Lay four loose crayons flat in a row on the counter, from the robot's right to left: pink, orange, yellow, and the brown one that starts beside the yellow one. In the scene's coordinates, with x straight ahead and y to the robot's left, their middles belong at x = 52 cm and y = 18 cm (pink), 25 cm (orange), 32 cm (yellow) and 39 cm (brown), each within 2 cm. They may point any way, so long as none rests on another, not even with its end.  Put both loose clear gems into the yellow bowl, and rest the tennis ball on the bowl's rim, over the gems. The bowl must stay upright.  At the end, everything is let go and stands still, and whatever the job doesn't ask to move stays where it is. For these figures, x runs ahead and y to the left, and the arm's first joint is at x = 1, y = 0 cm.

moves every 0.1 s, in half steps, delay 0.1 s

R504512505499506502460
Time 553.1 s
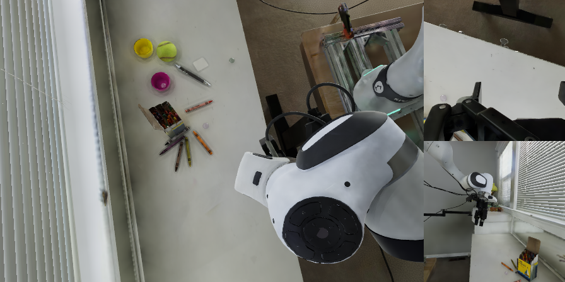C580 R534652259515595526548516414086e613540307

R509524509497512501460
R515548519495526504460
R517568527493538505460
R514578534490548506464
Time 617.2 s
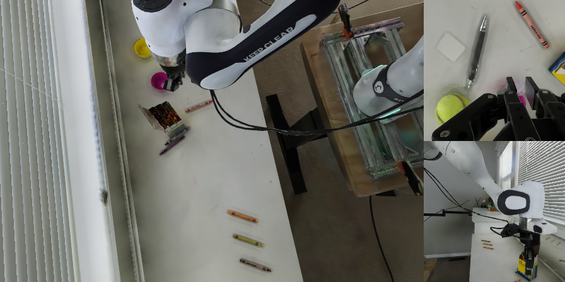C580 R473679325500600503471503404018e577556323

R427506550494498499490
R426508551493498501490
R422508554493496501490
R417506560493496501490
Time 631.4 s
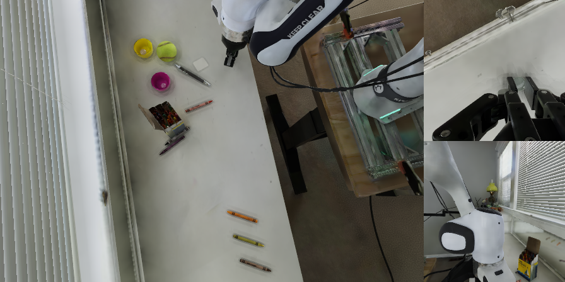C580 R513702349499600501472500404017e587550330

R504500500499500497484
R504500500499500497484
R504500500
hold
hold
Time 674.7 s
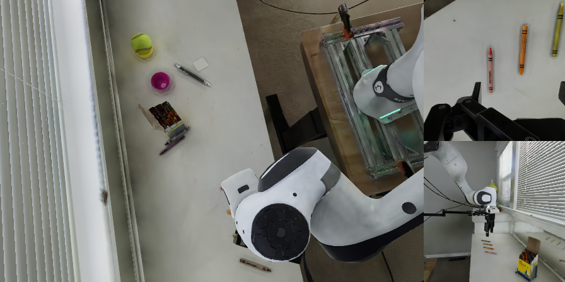C580 R516675233500600500469500405088e594548299

hold
hold
hold
hold
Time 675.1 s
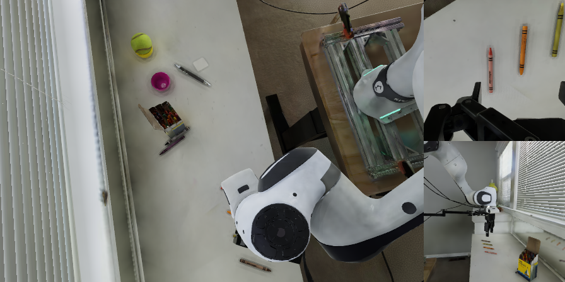C580 R516675233500600500469500405088e594548299

hold
hold
hold
hold
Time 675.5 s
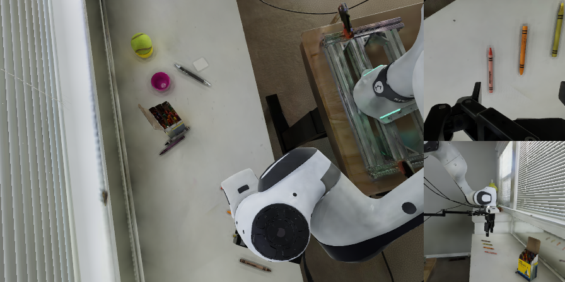C580 R516675233500600500469500405088e594548299

done
